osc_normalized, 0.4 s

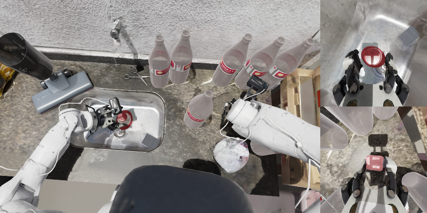R 494 -281 54, 48 -24 -84, -45 -89 0, 46. L 404 227 -88, 37 -64 -67, -87 -50 0, 69. Camera 180 14 904, 29 4 -96, 15 -99 0

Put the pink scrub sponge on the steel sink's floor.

[-0.163, 0.090, 0.114, 0.134, 0.092, 0.056, 0.33, -0.029, 0.061, 0.202, -0.006, 0.000, 0.006, -0.16]
